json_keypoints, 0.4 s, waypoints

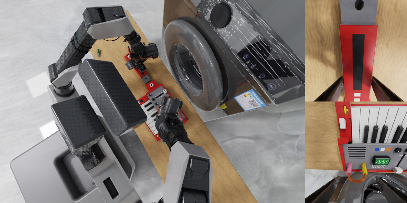R 335 -89 467, 48 1 -88, -2 100 0, 69. L 336 295 367, -1 26 -97, -100 -1 1, 43. Camera 186 -105 1167, 13 19 -97, 83 -56 0
{"right": {"points": [277.4, -90.2, 572.1, 336.1, -133.1, 466.8, 334.1, -44.0, 467.0]}, "left": {"points": [336.8, 263.9, 482.6, 304.1, 294.7, 366.9, 367.3, 295.6, 366.5]}}

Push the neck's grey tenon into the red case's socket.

{"right": {"points": [276.8, -89.5, 570.9, 335.9, -133.2, 466.0, 334.0, -43.7, 465.9]}, "left": {"points": [337.8, 256.8, 483.5, 312.7, 286.9, 367.4, 361.7, 286.9, 367.2]}}
